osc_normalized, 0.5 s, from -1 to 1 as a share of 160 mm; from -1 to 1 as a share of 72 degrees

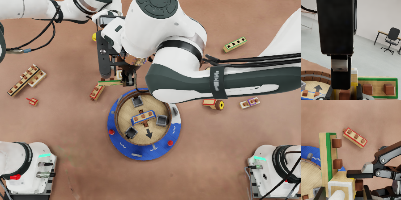R 287 104 294, 10 33 -94, 97 16 16, 55. L 304 119 274, -97 -17 -15, -21 93 31, 31. Camera 0 1 849, 32 1 -95, 1 -100 0

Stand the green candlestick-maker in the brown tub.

[-0.021, -0.058, 0.177, 0.000, 0.000, 0.000, -0.25, 0.001, -0.003, -0.001, 0.000, 0.000, 0.000, 0.99]
